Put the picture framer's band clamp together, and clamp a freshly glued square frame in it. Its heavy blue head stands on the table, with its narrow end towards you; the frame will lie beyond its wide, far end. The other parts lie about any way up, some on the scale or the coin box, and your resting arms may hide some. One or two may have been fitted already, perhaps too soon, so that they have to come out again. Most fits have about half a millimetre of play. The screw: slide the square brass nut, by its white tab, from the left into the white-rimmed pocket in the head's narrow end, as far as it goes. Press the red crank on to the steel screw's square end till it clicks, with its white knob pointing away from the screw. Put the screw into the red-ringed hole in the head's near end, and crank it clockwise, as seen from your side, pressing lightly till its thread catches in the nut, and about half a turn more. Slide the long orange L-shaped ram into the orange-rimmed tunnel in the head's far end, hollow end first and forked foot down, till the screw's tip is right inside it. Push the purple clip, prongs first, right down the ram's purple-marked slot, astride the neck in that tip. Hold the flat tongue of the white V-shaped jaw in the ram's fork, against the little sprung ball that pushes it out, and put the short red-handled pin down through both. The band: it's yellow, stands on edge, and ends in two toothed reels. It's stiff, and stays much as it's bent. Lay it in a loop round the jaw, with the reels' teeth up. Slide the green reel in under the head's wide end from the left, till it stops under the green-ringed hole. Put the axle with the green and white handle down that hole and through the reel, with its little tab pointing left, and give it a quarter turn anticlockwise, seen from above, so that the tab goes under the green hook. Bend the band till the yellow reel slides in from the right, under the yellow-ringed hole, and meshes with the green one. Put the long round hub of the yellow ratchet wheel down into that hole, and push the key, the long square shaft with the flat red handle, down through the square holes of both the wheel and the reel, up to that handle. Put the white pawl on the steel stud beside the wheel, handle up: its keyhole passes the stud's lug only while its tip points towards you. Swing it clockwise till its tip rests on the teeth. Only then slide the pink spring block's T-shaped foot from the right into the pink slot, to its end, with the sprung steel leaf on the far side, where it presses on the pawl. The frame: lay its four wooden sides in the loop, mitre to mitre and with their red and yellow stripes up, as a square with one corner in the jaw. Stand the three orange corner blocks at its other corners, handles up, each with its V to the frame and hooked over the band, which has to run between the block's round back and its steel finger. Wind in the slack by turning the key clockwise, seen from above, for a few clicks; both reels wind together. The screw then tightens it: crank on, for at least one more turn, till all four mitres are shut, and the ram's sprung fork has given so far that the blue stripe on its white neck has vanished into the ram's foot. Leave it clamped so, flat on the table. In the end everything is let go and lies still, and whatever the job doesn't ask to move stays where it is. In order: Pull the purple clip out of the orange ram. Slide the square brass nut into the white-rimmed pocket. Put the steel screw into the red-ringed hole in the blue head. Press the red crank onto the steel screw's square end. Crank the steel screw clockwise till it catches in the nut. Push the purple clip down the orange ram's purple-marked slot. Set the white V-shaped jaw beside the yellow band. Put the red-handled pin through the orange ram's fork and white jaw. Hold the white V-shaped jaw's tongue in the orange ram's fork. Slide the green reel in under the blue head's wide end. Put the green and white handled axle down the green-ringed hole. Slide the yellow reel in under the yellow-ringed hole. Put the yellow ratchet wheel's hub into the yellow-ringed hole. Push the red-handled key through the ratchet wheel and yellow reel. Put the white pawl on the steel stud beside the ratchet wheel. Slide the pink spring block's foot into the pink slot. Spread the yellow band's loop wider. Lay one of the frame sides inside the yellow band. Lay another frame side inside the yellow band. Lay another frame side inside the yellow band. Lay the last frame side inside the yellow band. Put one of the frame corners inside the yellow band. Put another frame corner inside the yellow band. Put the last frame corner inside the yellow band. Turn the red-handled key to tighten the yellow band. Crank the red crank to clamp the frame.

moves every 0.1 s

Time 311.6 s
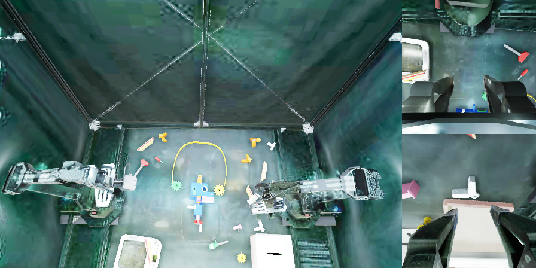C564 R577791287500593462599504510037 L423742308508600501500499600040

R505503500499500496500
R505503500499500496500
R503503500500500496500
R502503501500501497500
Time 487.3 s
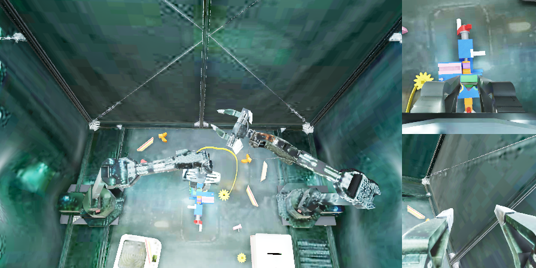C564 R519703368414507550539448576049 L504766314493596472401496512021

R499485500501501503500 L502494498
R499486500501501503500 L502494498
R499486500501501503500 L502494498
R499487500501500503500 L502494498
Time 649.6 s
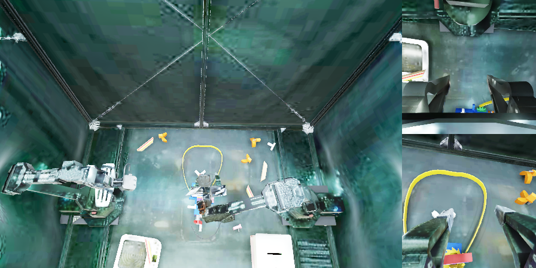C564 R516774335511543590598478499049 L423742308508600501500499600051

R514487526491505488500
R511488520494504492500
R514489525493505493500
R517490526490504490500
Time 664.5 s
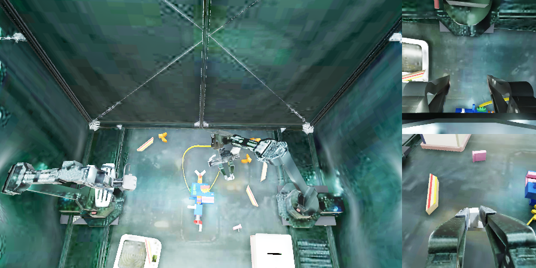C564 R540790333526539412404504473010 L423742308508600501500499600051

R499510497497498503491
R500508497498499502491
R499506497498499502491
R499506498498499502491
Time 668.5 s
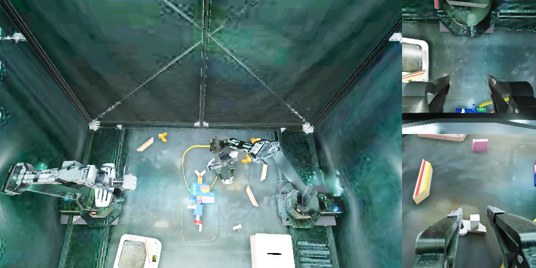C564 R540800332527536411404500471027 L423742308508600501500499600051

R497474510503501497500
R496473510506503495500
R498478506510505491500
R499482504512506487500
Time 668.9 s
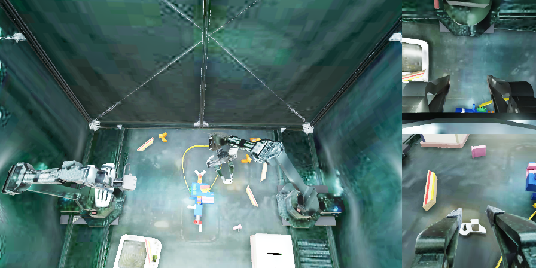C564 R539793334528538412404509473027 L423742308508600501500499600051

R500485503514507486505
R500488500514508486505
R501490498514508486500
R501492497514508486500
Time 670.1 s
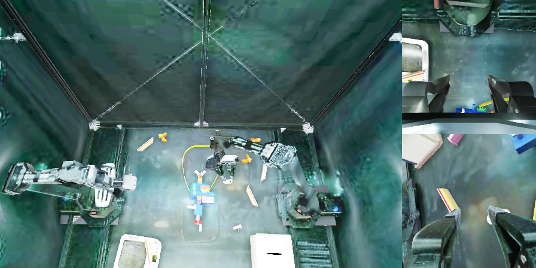C564 R540787333529562427426563525032 L423742308508600501500499600051

R501495497513511489500
R501496497513512489500
R502496498514512489505
R502497498514512490505
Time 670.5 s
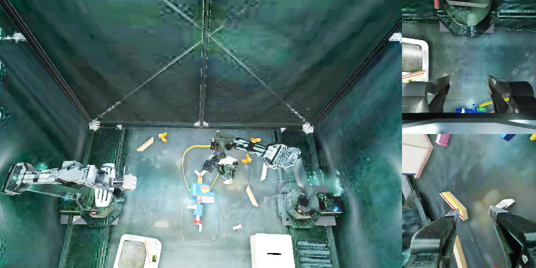C564 R540787333529569433442568545035 L423742308508600501500499600051

R501497497514512491500
R501497498514513491500
R501498498513514491500
R501498498513514492500
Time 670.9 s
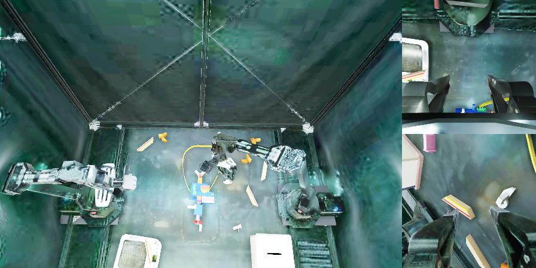C564 R540786333527575440461566565036 L423742308508600501500499600051

R501498498514514492500
R501498499514514492500
R500499499509508496500
R500499500504503499500
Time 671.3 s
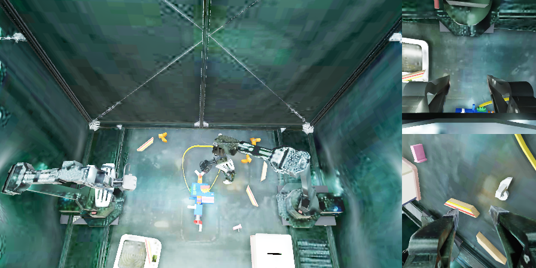C564 R541786332526580446476559577036 L423742308508600501500499600051

hold
hold
hold
hold
hold
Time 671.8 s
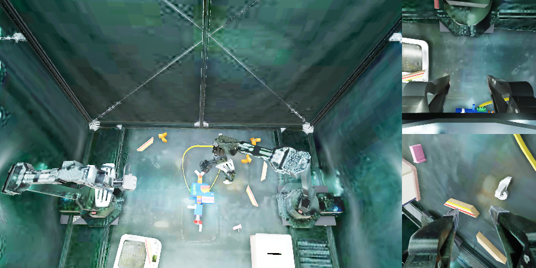C564 R541786332526581447477559578036 L423742308508600501500499600051

hold
hold
R500500499504506497500
R501499499509511494500
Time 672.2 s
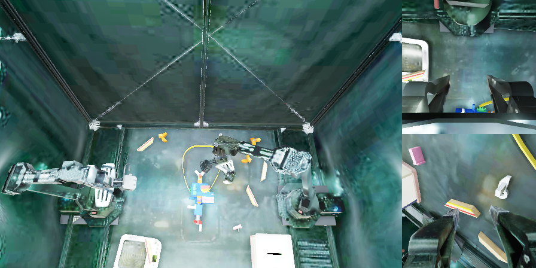C564 R541786332525582448482556581036 L423742308508600501500499600051

R501500500512514493500
R501500500512515494500
R500501501512516494500
R500501501512516494500
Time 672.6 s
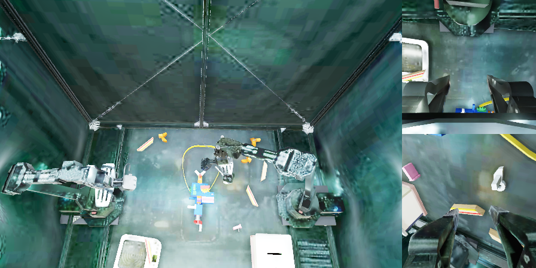C564 R541786332523587456504544589036 L423742308508600501500499600051

R500501501512516494500
R500501501512516495500
R500501502512516496500
R500501502512517496500
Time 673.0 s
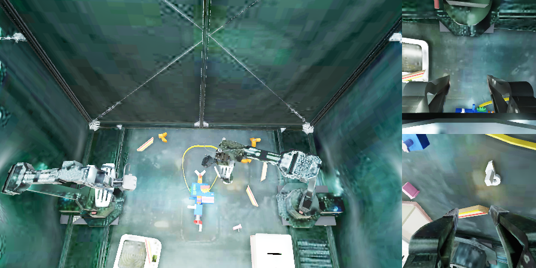C564 R541785332521591464526530592036 L423742308508600501500499600051

R500501502512517497505
R500502502512517497505
R499502503512517498500
R499502503511517498500
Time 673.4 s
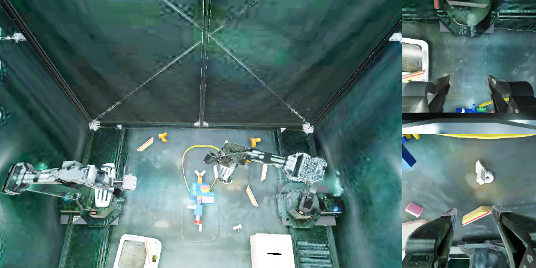C564 R541785333517595473548516586040 L423742308508600501500499600051

R499502503511518499500
R499502503511518499500
R499503503510518500500
R499502503510518500500
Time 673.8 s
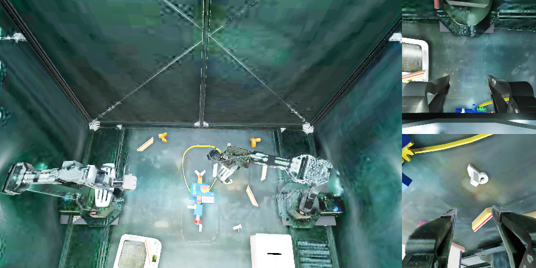C564 R541785333513597480565507576040 L423742308508600501500499600051

R499503503510519501500
R498503504510519501500
R497503504509518502500
R498503504509518502500
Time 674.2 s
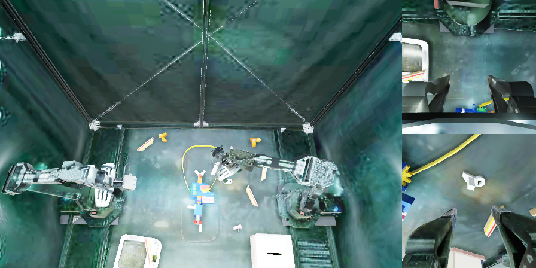C564 R541786334507599490583500555040 L423742308508600501500499600051

R497503504509519503500
R497504503508519504500
R497504503507516504500
R498504503506514503500
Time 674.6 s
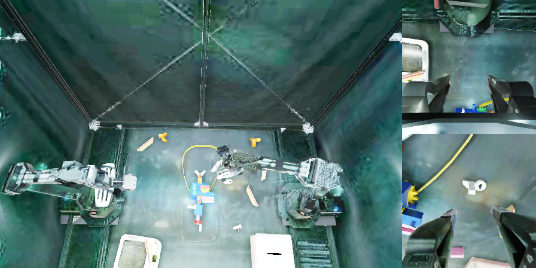C564 R540786334501600497594500534040 L423742308508600501500499600051

R499503503504508502500
R500503502502503500500
R500503502
R500503502
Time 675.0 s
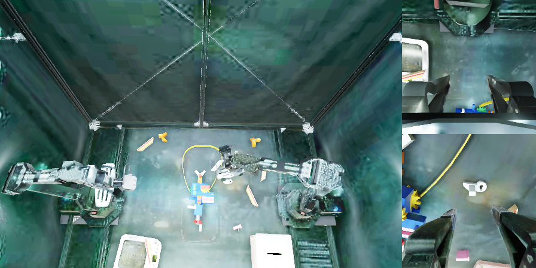C564 R540786335500600499595501530040 L423742308508600501500499600051

R500503502
R500503502
R500503502
R500503502
R499503502
R499503502
R499503501
R499503501
R499503501
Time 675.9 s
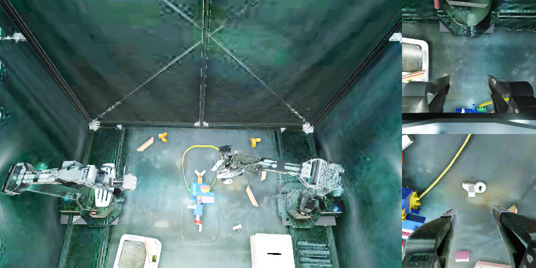C564 R540786335500600500595500530040 L423742308508600501500499600051

R499503501
R499502501
R498500501
R498500501
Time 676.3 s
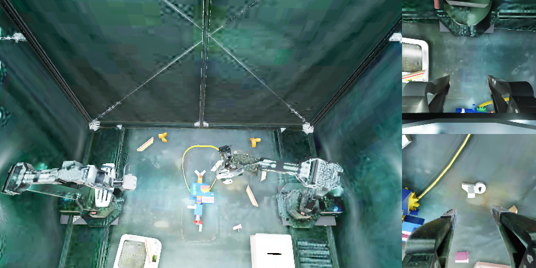C564 R540787335501600500595499530040 L423742308508600501500499600051

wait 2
R499499501
hold
R499506500
R499512500500501500500
R500517500500502500495
R503520499500502499495
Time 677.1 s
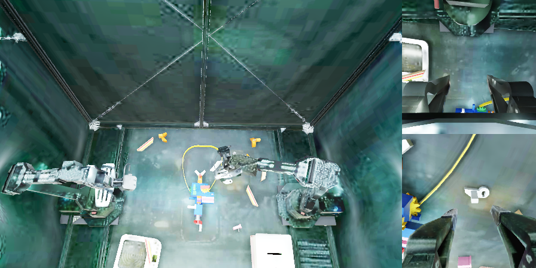C564 R539790335500600500596500529039 L423742308508600501500499600051

R504521499500502499494
R505520499
R505514498
R504513498499501499500
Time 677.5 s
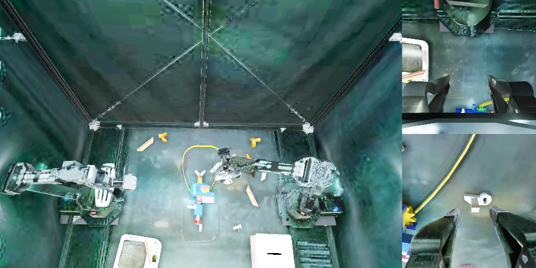C564 R539796336499600500596500527034 L423742308508600501500499600051

R504514498
R505514498499502499500
R505509498
R504508498
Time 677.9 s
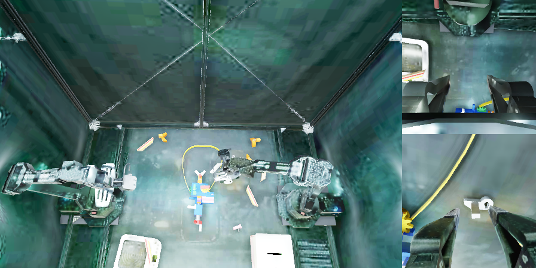C564 R539799336499600500597501526034 L423742308508600501500499600051

R504509498
R504511499
R504511498
R505509498
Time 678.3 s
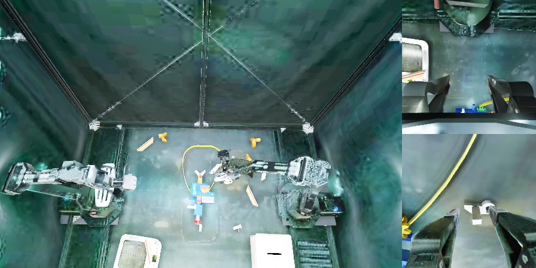C564 R539802336499600500597501525034 L423742308508600501500499600051

R504505498
R504503498
R505502498
R505502498
R505502498
R504502498
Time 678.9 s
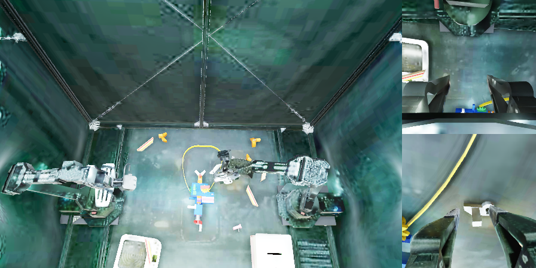C564 R539802336500600500597500525034 L423742308508600501500499600051

R504502498
R503501498
R503501499
R502501499
R502501499
R502501499
R502501499
R502501499
R502501499
R502501499
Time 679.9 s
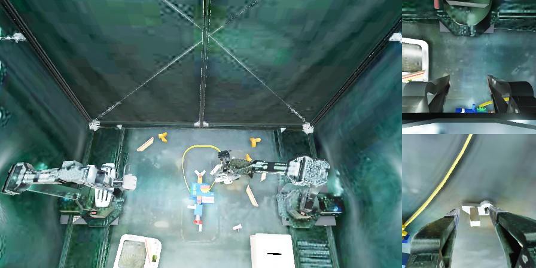C564 R540803335500600500597500525034 L423742308508600501500499600051

hold
hold
hold
hold
R500499500500500500466
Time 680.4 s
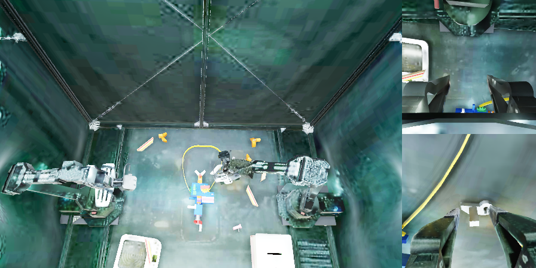C564 R540803335500600500597500525027 L423742308508600501500499600051

R500499500500500500466
R499499500500500500481
R499499500500500500491
R499499500500500500491
R499499500500500500491
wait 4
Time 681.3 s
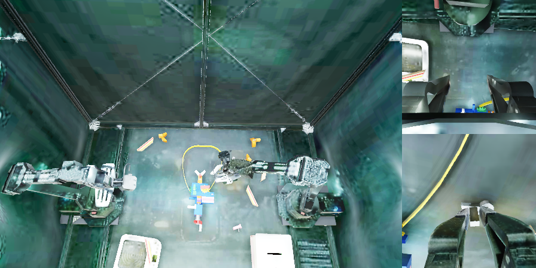C564 R540803335501600499597499525010 L423742308508600501500499600051

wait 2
R499488501
R499477501
R495469499501495501491
R490467497501491502491
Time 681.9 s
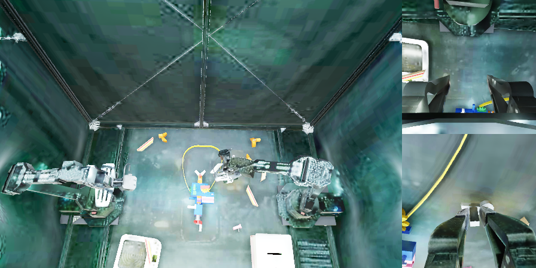C564 R540797335502600499596498527010 L423742308508600501500499600051

R486470493501484502491
R484473490500480502491
R483476488500478502491
R483477488500479502491
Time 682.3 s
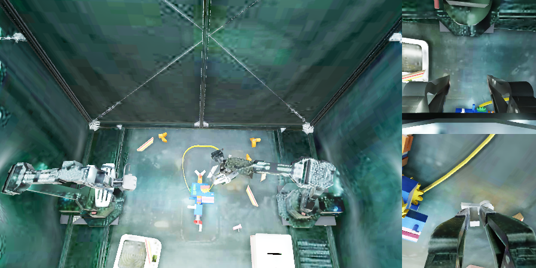C564 R535790332502600499588499548010 L423742308508600501500499600051

R483478487501479502491
R483479487501478502491
R484480486500478501491
R484481486500478501491
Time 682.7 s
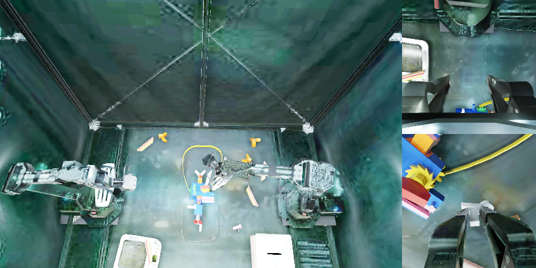C564 R530784327501600499574500567010 L423742308508600501500499600051

R485483486500478501491
R486484485500479501491
R487485485500479500491
R486485484500478500491
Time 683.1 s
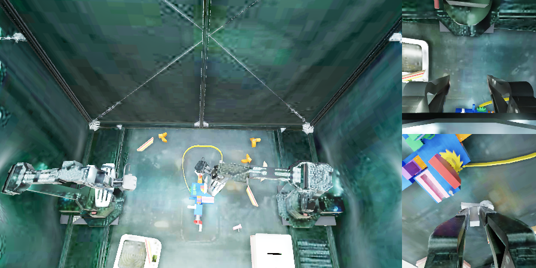C564 R525778322501600499552500585010 L423742308508600501500499600051

R487486484500478500491
R488486484500478501491
R489488484500478501491
R489489483500479501491
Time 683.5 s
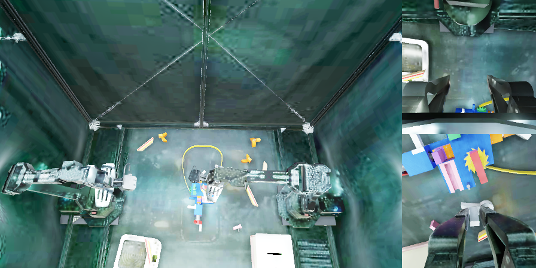C564 R521774316501600499528500596010 L423742308508600501500499600051

R490497484500481500491
R492504486500482500491
R495505491500488501491
R496506496500494501491
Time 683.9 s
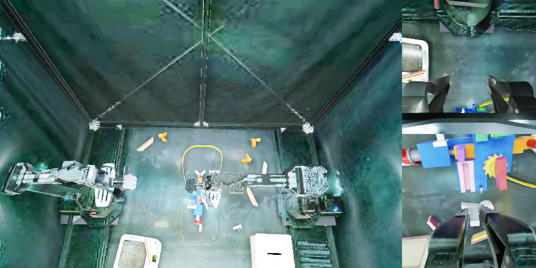C564 R519775312501600499511500599010 L423742308508600501500499600051

R497508499
R499510499
R500510499
R501510499
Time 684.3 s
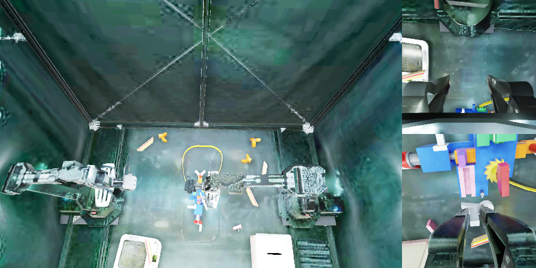C564 R518777312501600499511500599010 L423742308508600501500499600051

R502510499
R502510499
R502507499
R502504499
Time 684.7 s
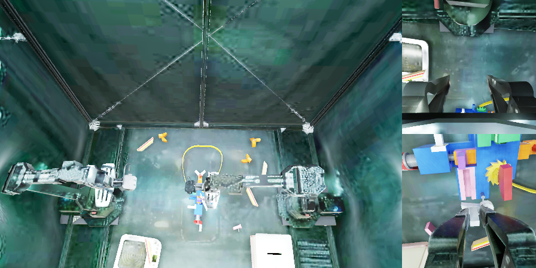C564 R518780312501600499511500599010 L423742308508600501500499600051

R501502499
R501502499
hold
hold
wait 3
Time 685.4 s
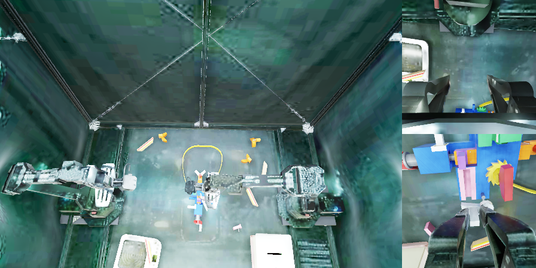C564 R518780312501600500510500599010 L423742308508600501500499600051

hold
hold
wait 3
R500503500
R500506500500500501491
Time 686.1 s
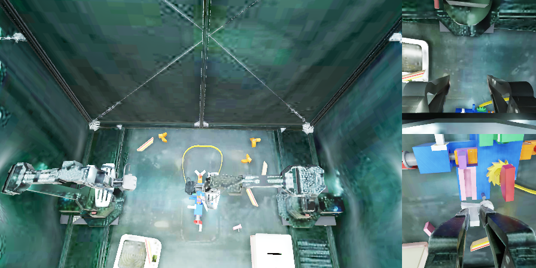C564 R519780312501600500509500600010 L423742308508600501500499600051

R500506500
R499506501500500502491
R499507501
R500507501
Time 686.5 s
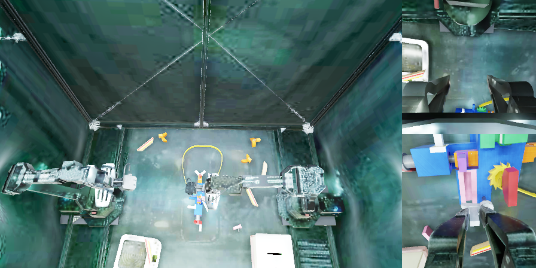C564 R518783312499600500509500600010 L423742308508600501500499600051

R500504501
hold
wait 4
R500502501
R499504501
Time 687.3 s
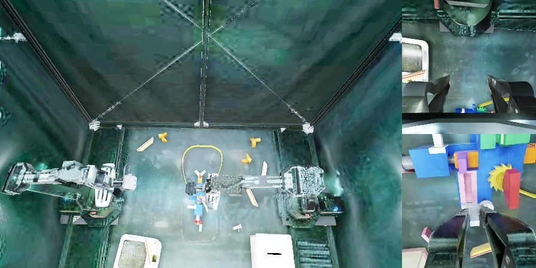C564 R518784312499600500509500600010 L423742308508600501500499600051

R499503501
hold
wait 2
R500502501
R500503501
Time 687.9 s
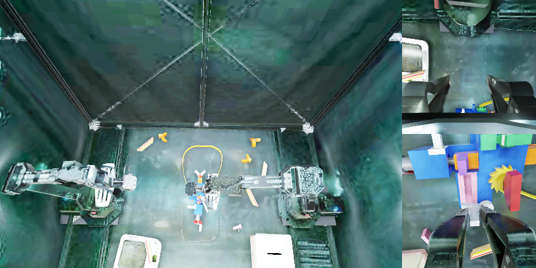C564 R518785312499600500509500600010 L423742308508600501500499600051

R502504501
R502503501
R502502500
R501502500
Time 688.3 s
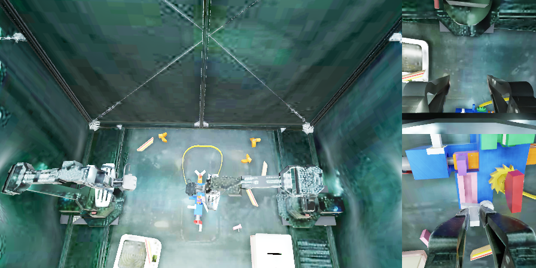C564 R518786312499600500509500600010 L423742308508600501500499600051

R499501500
R499501500
R498501501
R498500501
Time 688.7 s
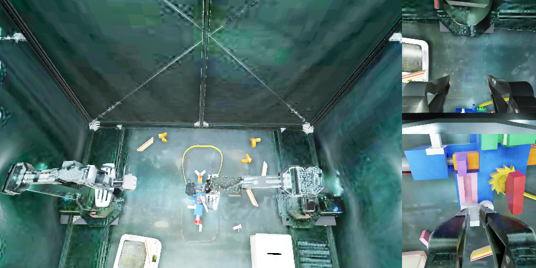C564 R518787312499600500509500600010 L423742308508600501500499600051

R499499502
R500499502
hold
R501499501
R501499500
R501500499
R500500500
R499499500
R499500500
R500501501
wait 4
R500503501
R500506500
